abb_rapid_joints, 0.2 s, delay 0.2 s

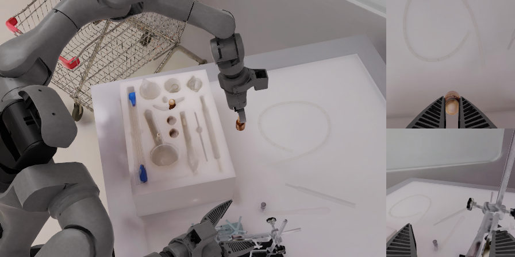R joints -127 3 8 -163 6 -18 7, 344 -252 257, 93 2 -36, 1 -100 -2, 119. L joints -51 24 115 -74 -142 56 36, 581 62 183, 19 -9 -98, -44 -90 0, 20. Camera 8 -524 1336, 30 46 -84, 84 -55 0
T_ROB_R: MoveAbsJ [-126.7,3.2,8.4,-163.2,6.3,-17.7,6.7], vmax, fine, tool0;
T_ROB_R: g_MoveTo 119.0;
T_ROB_L: MoveAbsJ [-51.4,23.9,114.8,-74.4,-142.3,55.8,35.7], vmax, fine, tool0;
T_ROB_L: g_MoveTo 20.0;

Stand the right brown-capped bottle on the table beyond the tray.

T_ROB_L: MoveAbsJ [-45.2,21.1,114.6,-70.2,-136.7,53.7,32.6], vmax, fine, tool0;
T_ROB_L: g_MoveTo 7.6;
